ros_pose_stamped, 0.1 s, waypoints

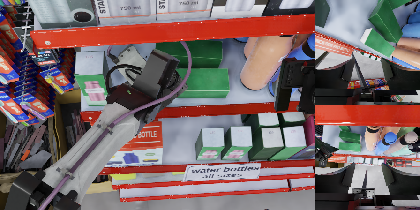R 274 -273 296, 83 1 -56, 0 -100 -1, 87. L 354 -18 122, 59 -15 -80, 39 -81 44, 86. Camera 18 32 884, 38 -4 -93, -11 -99 0
right_pose: {position: {x: 0.2739, y: -0.2729, z: 0.2960}, orientation: {x: -0.884, y: 0.002, z: -0.467, w: 0.005}}
right_gripper: {position: 0.0870}
left_pose: {position: {x: 0.3543, y: -0.0178, z: 0.1216}, orientation: {x: 0.911, y: 0.261, z: 0.275, w: 0.161}}
left_gripper: {position: 0.0858}

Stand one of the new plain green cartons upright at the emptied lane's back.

right_pose: {position: {x: 0.2740, y: -0.2729, z: 0.2961}, orientation: {x: -0.884, y: 0.002, z: -0.467, w: 0.005}}
left_pose: {position: {x: 0.3565, y: -0.0556, z: 0.1026}, orientation: {x: 0.891, y: 0.386, z: 0.109, w: 0.212}}
left_gripper: {position: 0.0867}
